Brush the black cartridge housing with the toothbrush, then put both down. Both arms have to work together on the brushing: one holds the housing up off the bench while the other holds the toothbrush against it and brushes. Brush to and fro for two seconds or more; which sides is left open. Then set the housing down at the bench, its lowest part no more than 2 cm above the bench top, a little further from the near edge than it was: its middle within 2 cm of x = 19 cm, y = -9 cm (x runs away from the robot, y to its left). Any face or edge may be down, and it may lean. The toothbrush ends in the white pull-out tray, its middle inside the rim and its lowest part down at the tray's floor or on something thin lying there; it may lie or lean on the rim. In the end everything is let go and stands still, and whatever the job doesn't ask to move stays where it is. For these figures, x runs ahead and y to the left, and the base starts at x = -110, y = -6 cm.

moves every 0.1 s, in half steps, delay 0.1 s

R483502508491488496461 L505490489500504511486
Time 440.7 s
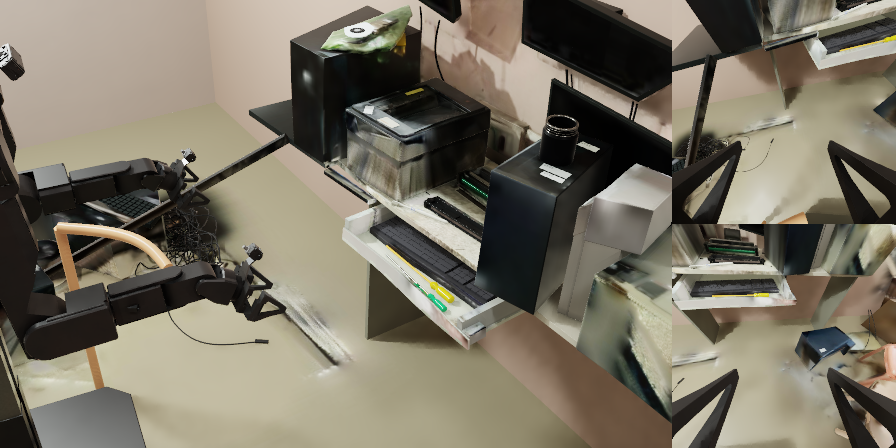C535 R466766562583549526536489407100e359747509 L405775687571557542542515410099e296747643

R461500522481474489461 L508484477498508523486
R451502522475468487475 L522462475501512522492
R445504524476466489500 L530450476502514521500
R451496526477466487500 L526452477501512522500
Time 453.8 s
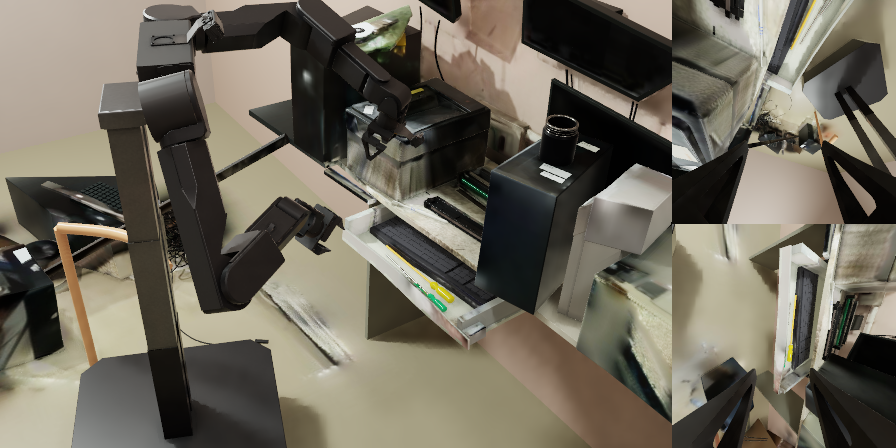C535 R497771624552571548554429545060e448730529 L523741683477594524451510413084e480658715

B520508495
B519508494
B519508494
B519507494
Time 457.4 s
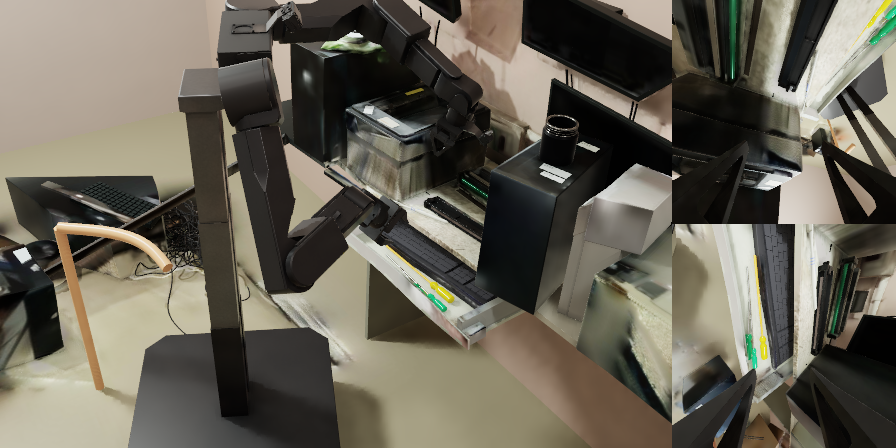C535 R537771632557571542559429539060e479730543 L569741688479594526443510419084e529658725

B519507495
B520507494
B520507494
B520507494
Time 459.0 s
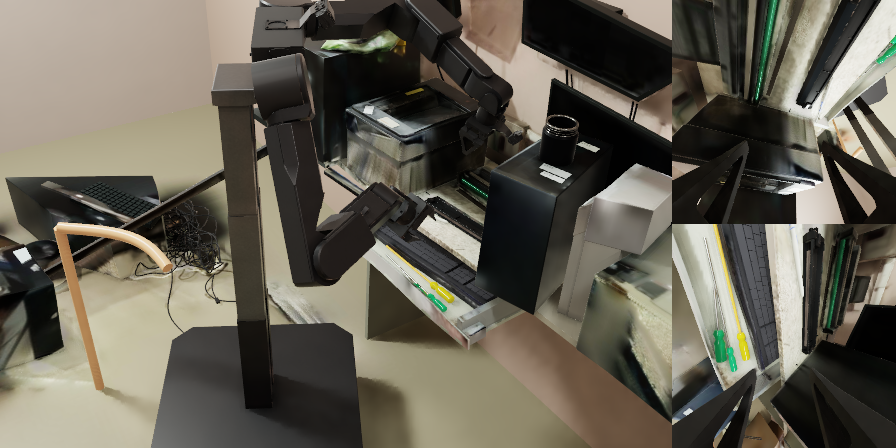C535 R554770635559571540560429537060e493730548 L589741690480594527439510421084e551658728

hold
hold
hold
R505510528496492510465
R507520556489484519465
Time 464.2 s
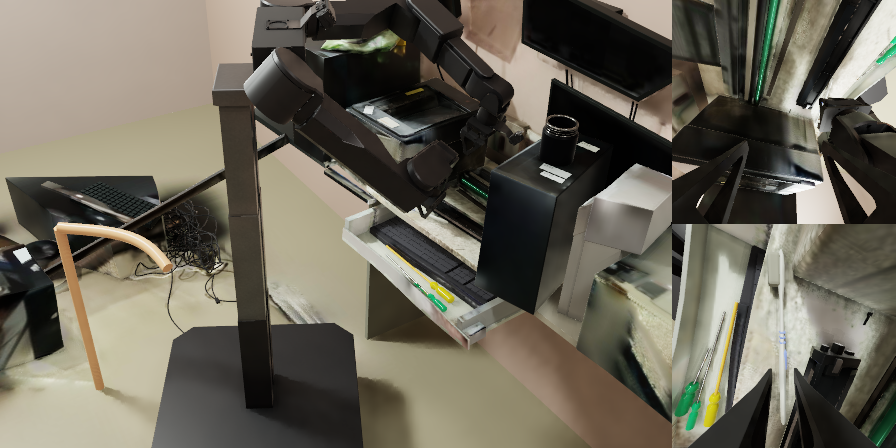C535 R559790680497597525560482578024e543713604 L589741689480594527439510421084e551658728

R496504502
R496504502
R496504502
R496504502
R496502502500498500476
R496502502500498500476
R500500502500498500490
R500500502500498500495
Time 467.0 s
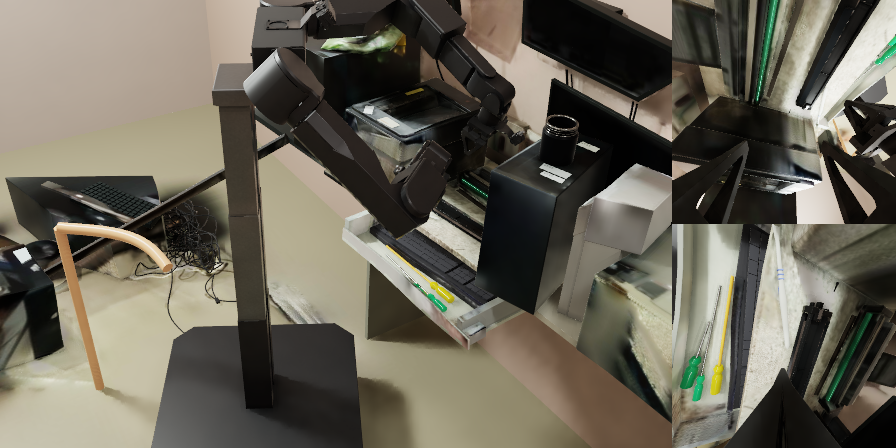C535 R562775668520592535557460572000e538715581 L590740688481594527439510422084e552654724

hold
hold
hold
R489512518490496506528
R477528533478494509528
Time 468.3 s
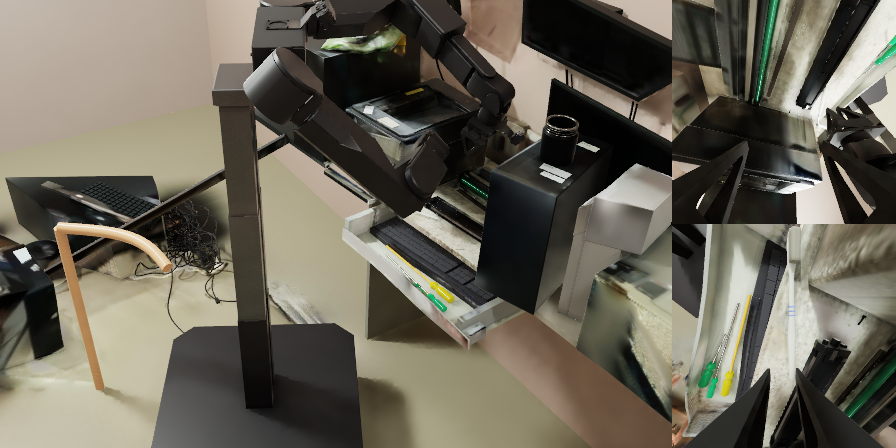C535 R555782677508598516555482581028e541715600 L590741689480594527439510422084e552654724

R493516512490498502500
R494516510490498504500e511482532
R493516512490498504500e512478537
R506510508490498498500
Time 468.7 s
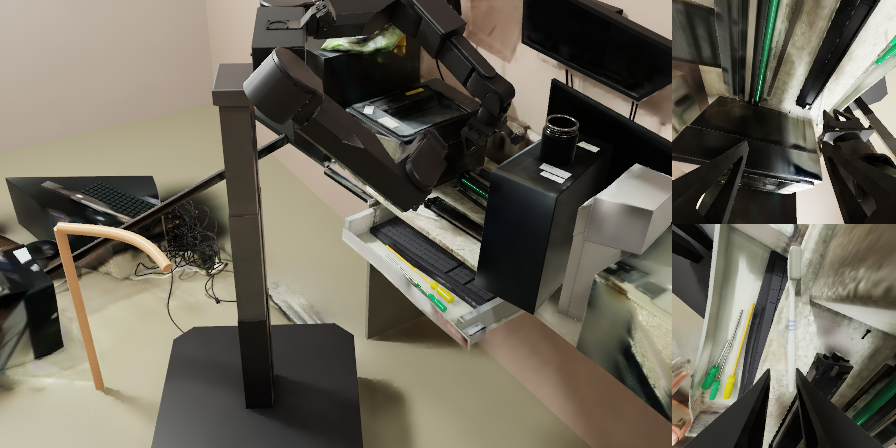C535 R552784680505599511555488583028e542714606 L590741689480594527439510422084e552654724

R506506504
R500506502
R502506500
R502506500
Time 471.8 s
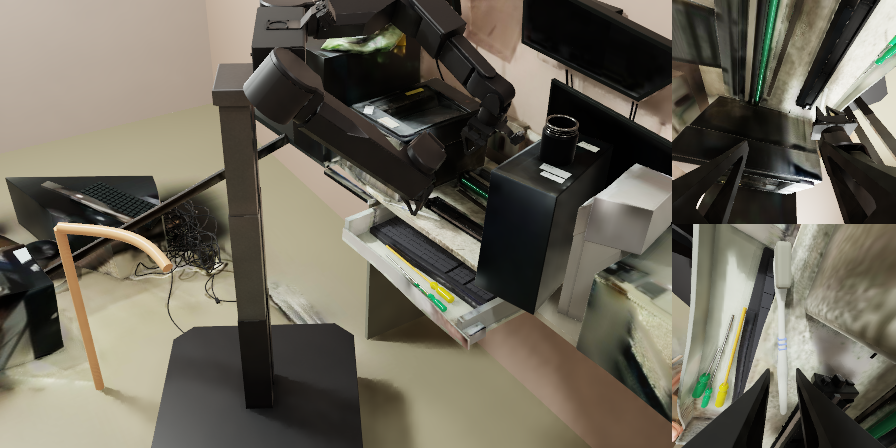C535 R553790684504600508554491584022e543710615 L590740689480594527439510422084e552654724

R500506500500502498486
R498504498500500500491
R496504498500500502491
R496504496498500502491
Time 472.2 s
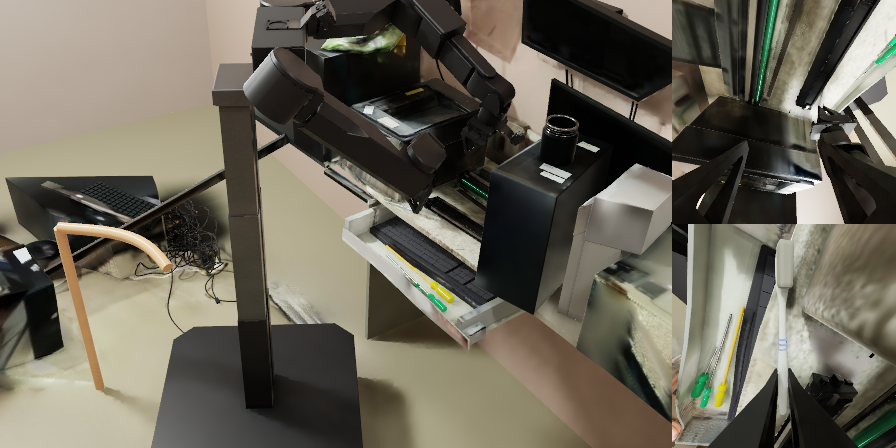C535 R553790684505600508554491583011e543710615 L590740688480594527439510422084e552654724

R496504498
R496504498
R496504498
R496504498
R496504498
R496504498
R496504498
R496504498
R498484494
R496462490
R498466500
R502478506508498498491
R502488506
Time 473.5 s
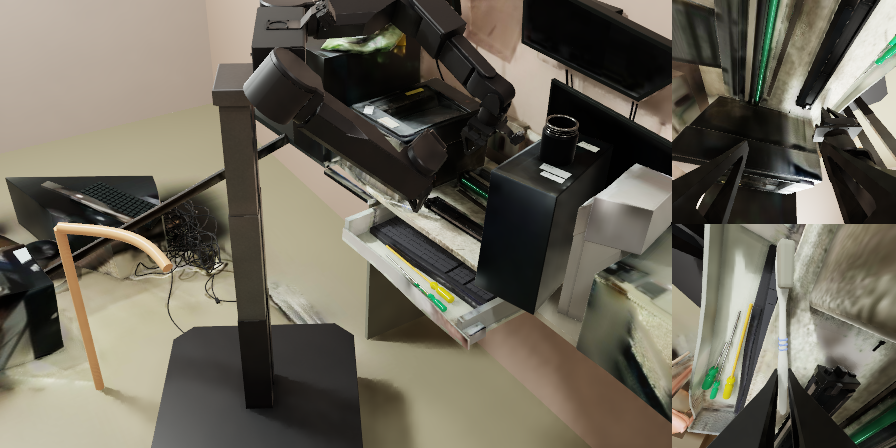C535 R553788682504600505555494583011e544710613 L590740688480594527439510422084e552654724

R502488506
R502490504
R502490504
R504492502
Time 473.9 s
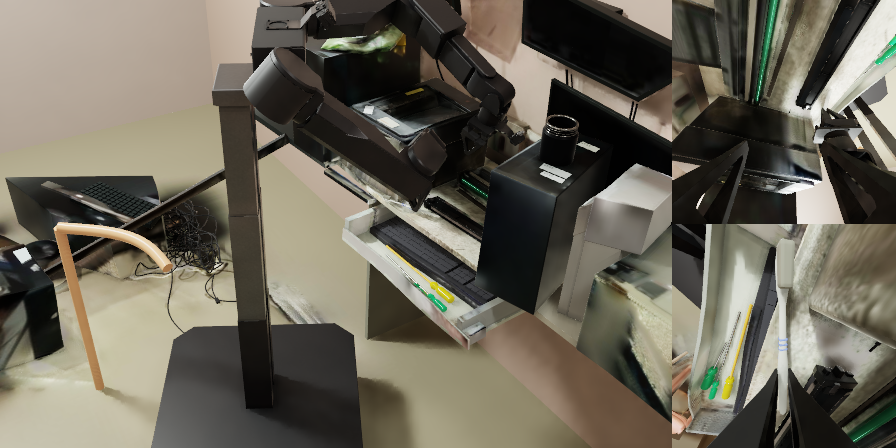C535 R552787682505600506554493584011e544710613 L590740688480594527439510422084e552654724

R502496502
hold
hold
hold
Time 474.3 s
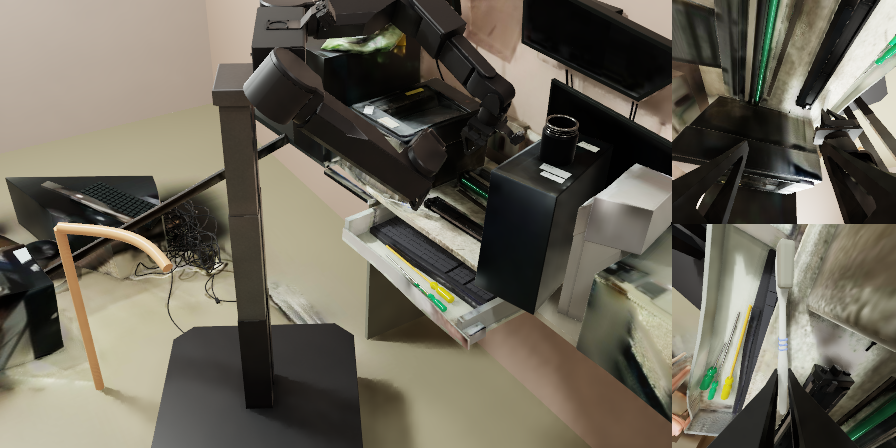C535 R552786682505600507554492584011e544710612 L590740688480594527439510422084e552654724

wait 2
R505476482502500498491
R509450466502500496491
R507452466504500496491
R512462464513500483491 Le503488488
R506464460521500473491e496502406 Le503486486
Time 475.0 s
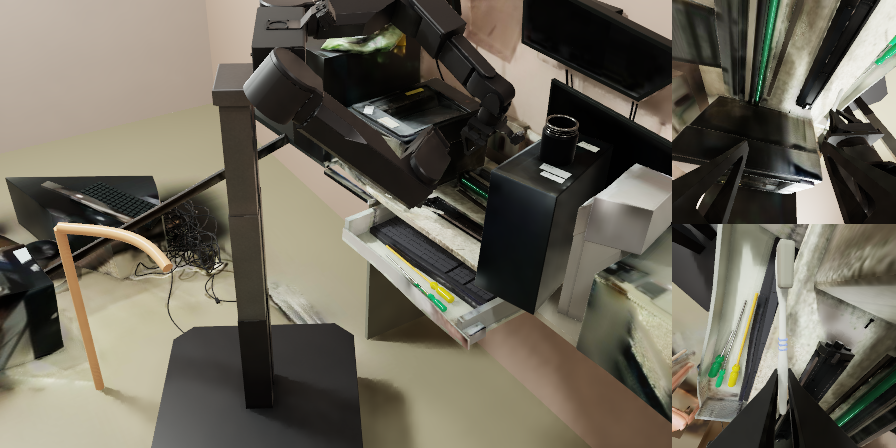C535 R555779676510599508555488583011e544710602 L589741689480594526439509421084e552653724

R503470442521498471491e487506391 L504498502
R495480438519496471491 L500502494
R482482451521498475491 L493522480494506498500
R482480455521496475491 L487540471488512495500
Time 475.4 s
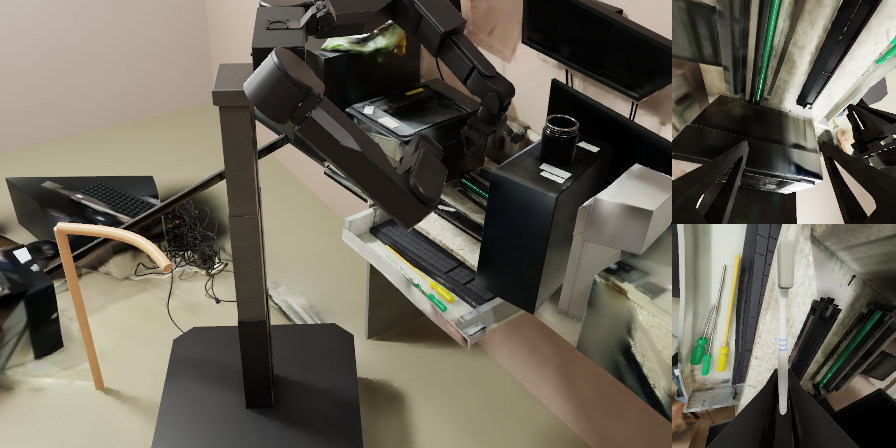C535 R560773665534591522551463578011e542711583 L590740689482595526439510421084e552652724

R488480451521496473491 L478552465486514497500
R486484445519498473491 L468560463486514501500
R485488443517498473491 L470558463486516499500
R480490447517498475491 L474552461486516497500
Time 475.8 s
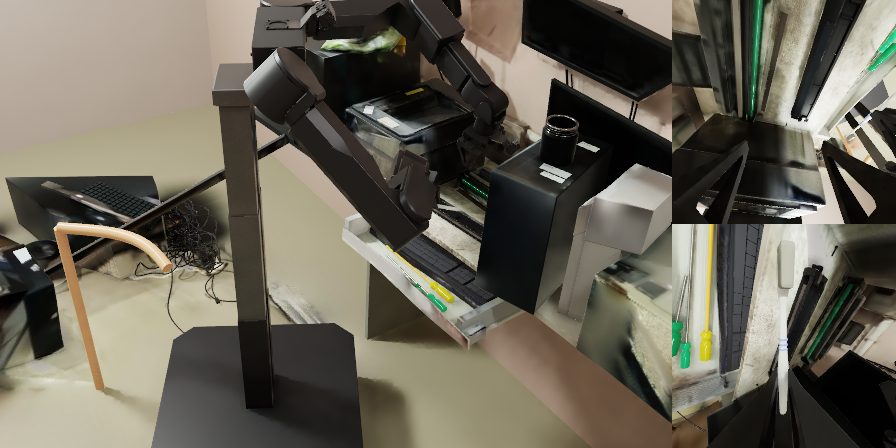C535 R563767656553578534541442571011e536711567 L589747684488597521433507426084e553656723

R482488447517498477491 L472550461486514499500
R484490445517498477491 L472554461484514499500e496554508
R487492443517500475491 L474554465486512499500e494560510
R487498441517500477491 L469558469486508501500
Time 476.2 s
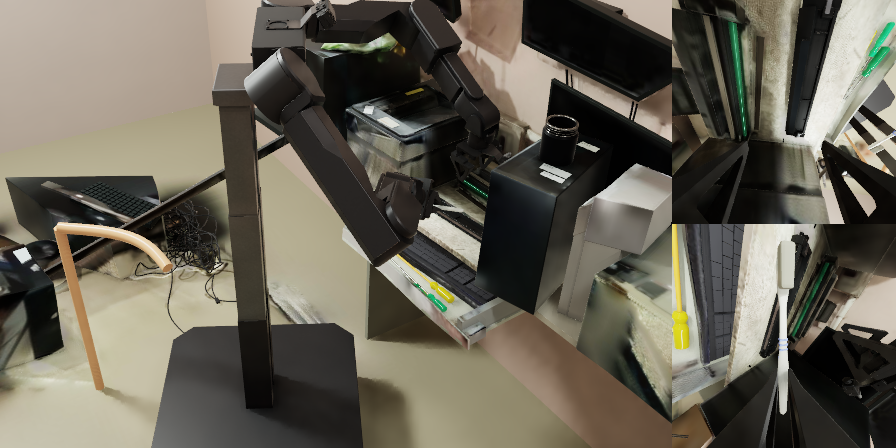C535 R564761645571555545522423559011e526709550 L587757676495599512425505434084e553663723

R485500443515500477491 L479556483490506500500
R491500440515502475491 L485552483492506502500
R495504440515504477491 L486554491494504502500
R501512432511506476491 L490556492e492552496
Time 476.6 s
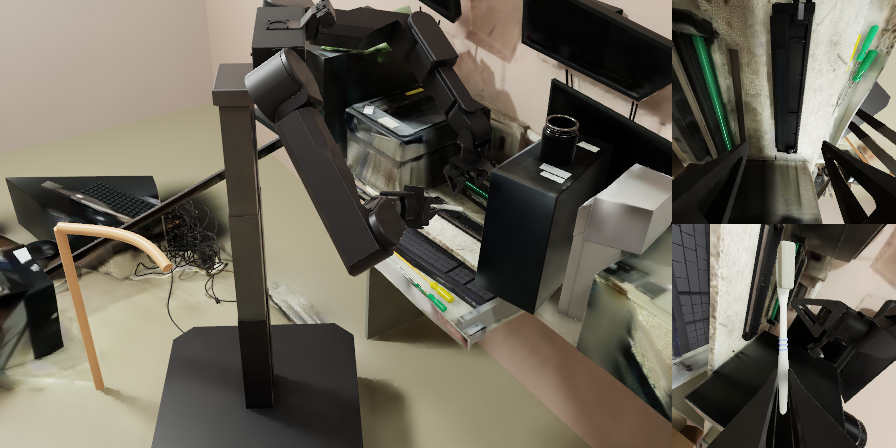C535 R562754636580528553502410545011e517707540 L584766672497600505421501439084e552671723

R502524450503506488491 L490538498e492540502
R504524454502506490491 L488536493496496504500
R506506462509502484491 L496530498
R504516452505504486491 L498532498
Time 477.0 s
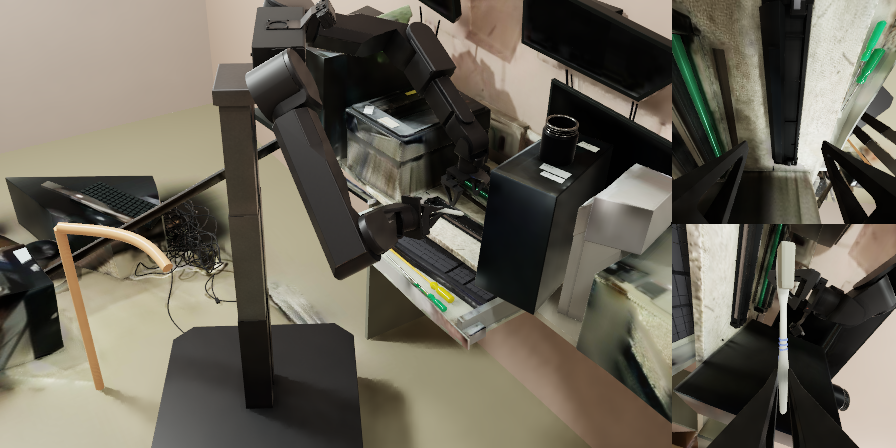C535 R562752629583513554491407537011e512706536 L583772671497600505420501439084e551677723

R506522460498506492491 L490528500
R507520470498506494491 L490518500
R505508476502502492491 L494510500
R507512474502504494491 L496510500
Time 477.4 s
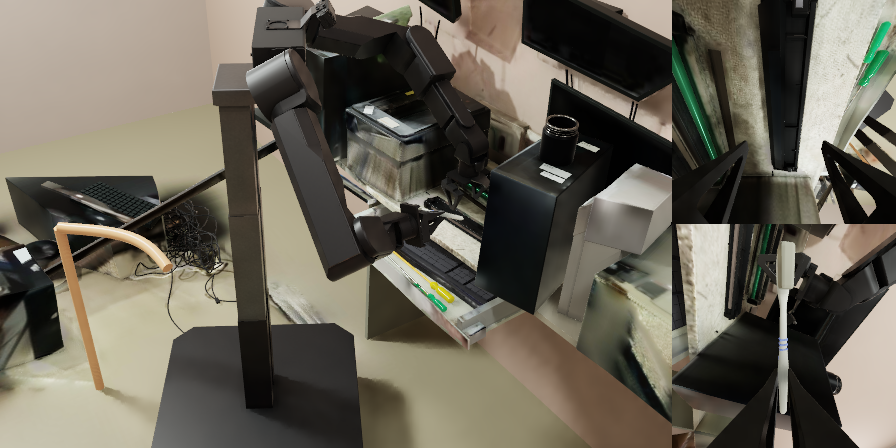C535 R562751624584503554483407532011e510706534 L583775671498600504421501439084e551679722

R507514470500504494491e482508495 L496510500
R505514474500504494491e484508495 L494508500
R503514472500504494491 L492508500
R505512474500502494491 L494506502
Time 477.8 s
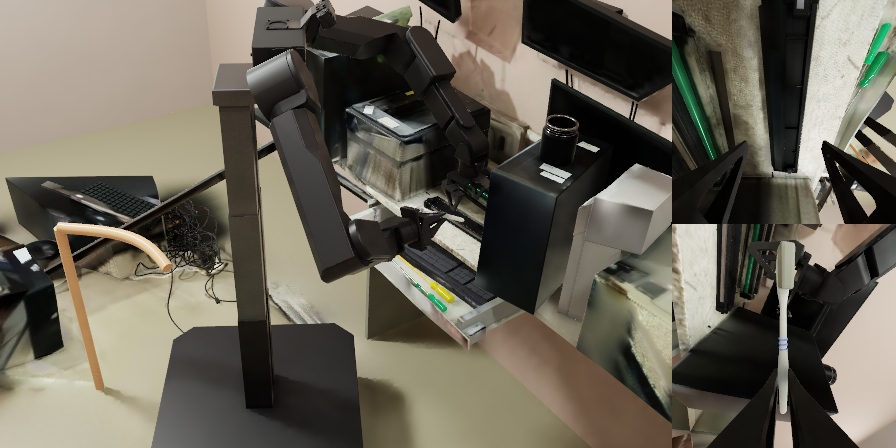C535 R563750620584495554477407528011e507707533 L583775671498600504421501439084e551680721

R507516478 L498504500
R505518484496504500491
R502516490
R500516492
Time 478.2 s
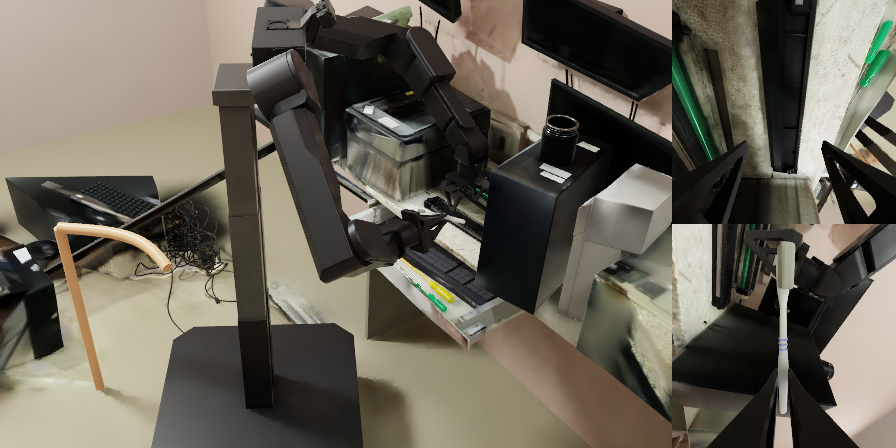C535 R563750618584492553475407527011e507707533 L583776671498600504421501439084e551680721

R502516492
R502514494
R502510496
R500506498
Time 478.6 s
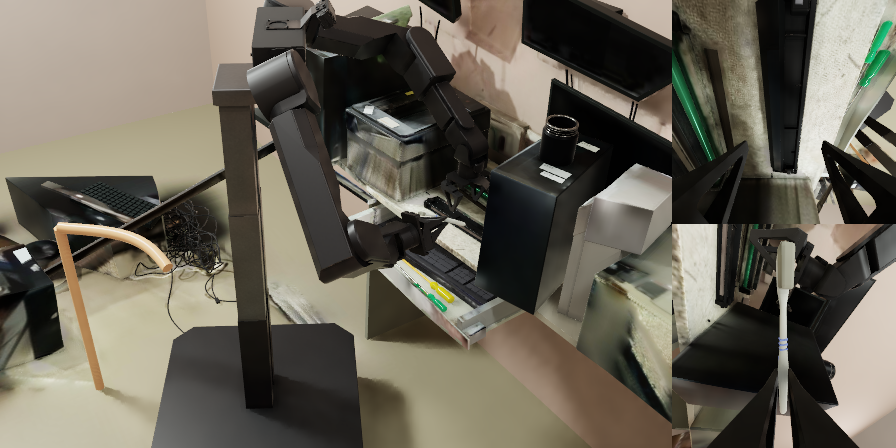C535 R563751617585493553475407528011e507707533 L583776671497600504421500439084e551680721

R500504500
hold
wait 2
L498522502500502500500
L498546504
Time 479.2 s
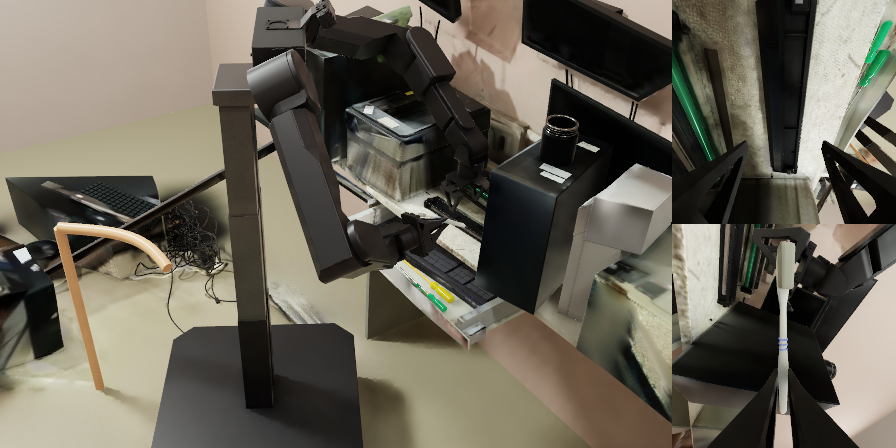C535 R563752617585493552475407528011e506707533 L583776671497600504421500439084e551680721

L496558508
L500552508
L508538506
L510534504e490532492
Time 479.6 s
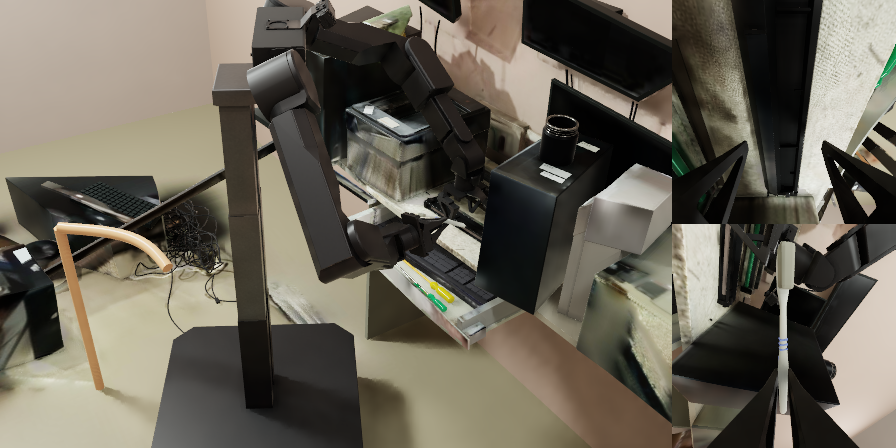C535 R563752617585493552475407528011e506707533 L581786671496600503420499440084e550686718

L506520504502500498460e492524498
L500508498498498502460
L506496500500500498460
L506496500500500498460
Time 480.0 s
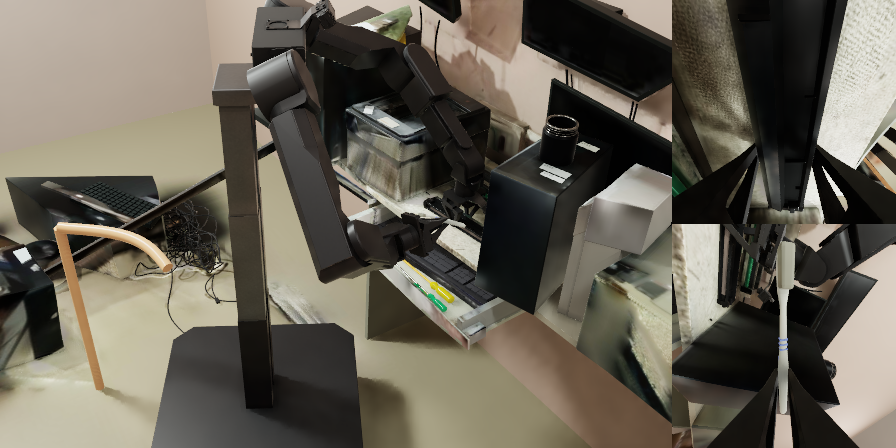C535 R563752617585493552475407528011e506707533 L582790671497600504420500440055e549690717

L504496498500500500460
L504496498500500498460
L502468498
L496438496
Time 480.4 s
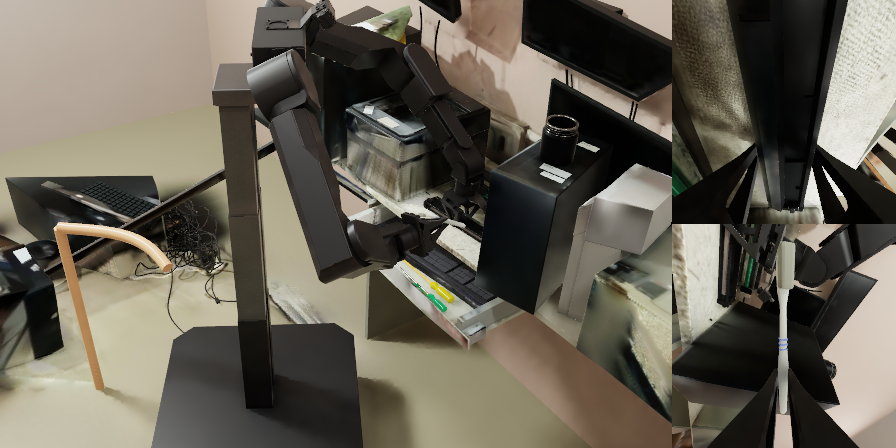C535 R563752617585493552475407528011e506707533 L582790671497600505420500440055e549690717

L500442492
L499440484494504498490
L475444473496504502490
L469452473494506502490
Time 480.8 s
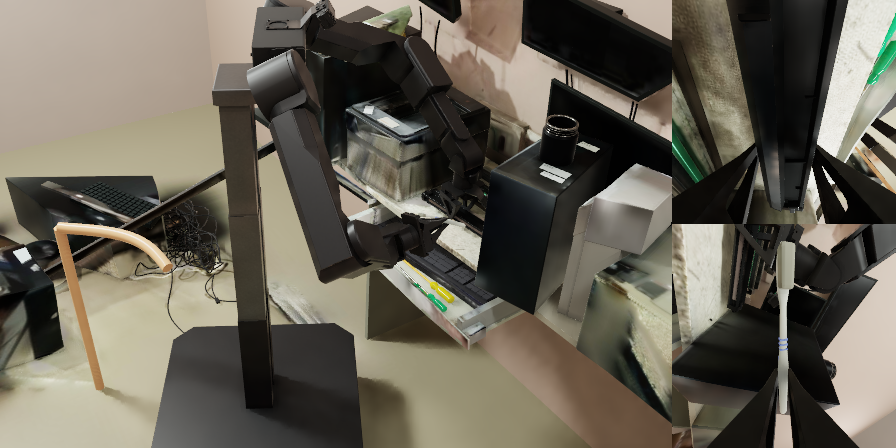C535 R563752617585493552475407528011e506707533 L580783670497600505420500441055e549686720

L466462464494506502490
L458470464496506502490
L456474462494508502490e496506510
L448476464494510502490e494512510
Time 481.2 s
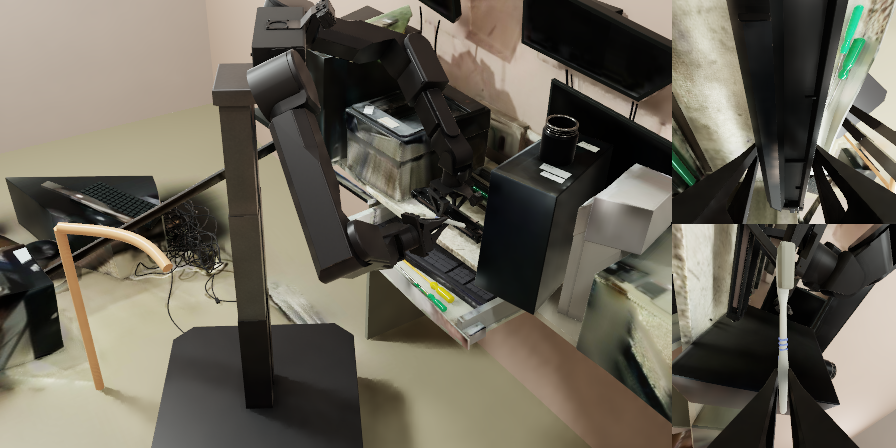C535 R563752617585493552475407528011e506707533 L570777663494600504417497444055e550685721

L438482463494506504490
L435492475496508506490
L435490479496508506490
L433488485496508504490
